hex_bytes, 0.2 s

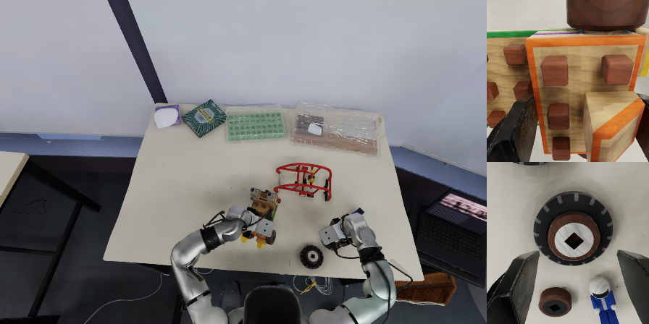R 339 949 208, -2 100 1, -32 -2 95, 61. L 39 895 227, 34 94 4, -34 17 -93, 63. Camera 1021, 0 88 48, 100 0 0

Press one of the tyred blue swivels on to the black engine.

8047F487E80E80F7FF3E580080080080080080061B
